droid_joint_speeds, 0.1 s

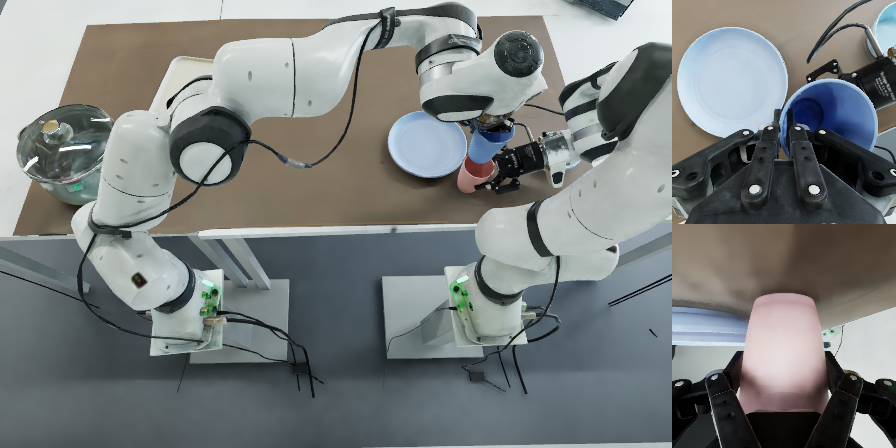R joints -17 -4 -20 -158 44 99 20, 264 -372 56, -7 90 -43, -100 -8 0, 73. L joints -51 37 -39 -70 42 113 -67, 291 -332 215, 33 -19 -93, -40 -91 5, 8. Camera -251 -1 930, 40 0 -92, -2 -100 0

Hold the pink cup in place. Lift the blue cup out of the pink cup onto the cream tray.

[0.00, 0.00, 0.00, 0.00, 0.00, 0.00, 0.00, 0.62, 0.01, -0.02, 0.00, -0.04, -0.02, 0.05, -0.01, 1.00]
